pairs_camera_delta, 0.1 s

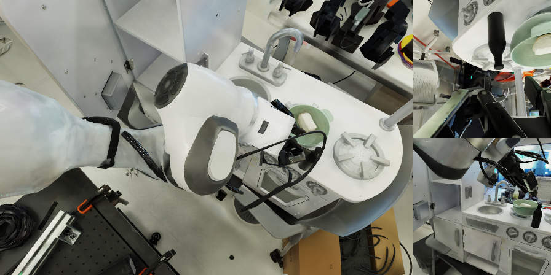R 203 10 569, 74 24 63, -8 -90 43, 45. Camera 937, 0 -42 -91

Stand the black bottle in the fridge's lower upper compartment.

position x=+1 y=+0 z=+2 rotation rx=-0.4 ry=+0.1 rz=+0.2 grip=-1
